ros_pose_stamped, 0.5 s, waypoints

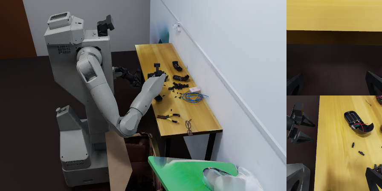R 460 22 124, 5 83 -56, 100 -7 -2, 89. L 366 252 -55, 78 1 -62, 2 -100 0, 89. Camera 133 -1592 1090, 12 82 -56, 99 -14 0
right_pose: {position: {x: 0.4603, y: 0.0216, z: 0.1241}, orientation: {x: -0.648, y: -0.599, z: -0.339, w: 0.326}}
right_gripper: {position: 0.0894}
left_pose: {position: {x: 0.3664, y: 0.2519, z: -0.0548}, orientation: {x: -0.901, y: -0.008, z: -0.434, w: 0.002}}
left_gripper: {position: 0.0889}

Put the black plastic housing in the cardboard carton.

right_pose: {position: {x: 0.5515, y: 0.1835, z: 0.1020}, orientation: {x: -0.578, y: -0.780, z: -0.143, w: 0.192}}
right_gripper: {position: 0.0848}
